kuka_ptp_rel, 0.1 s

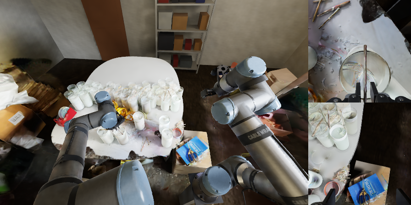R joints -71 -54 -112 -78 82 15, 376 -329 419, 45 1 -89, 2 -100 0, 88. L joints -70 -73 -128 -69 90 157, 365 266 175, 0 0 -100, -68 73 0, 18. Camera -109 21 925, 68 -3 -73, -7 -100 -2

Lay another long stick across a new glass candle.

L: PTP_REL {A1 -0.54, A2 0.45, A3 0.39, A4 -0.85, A5 0.00, A6 -0.55}
